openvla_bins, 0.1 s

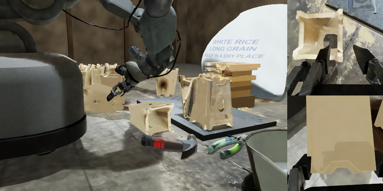R -136 18 1013, -66 61 44, 42 -18 89, 79. L 86 -185 1395, 37 93 0, -59 23 -77, 41. Camera 298, 0 -98 -21

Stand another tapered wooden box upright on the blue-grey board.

128 129 128 128 128 128 97 128 128 128 128 128 128 105
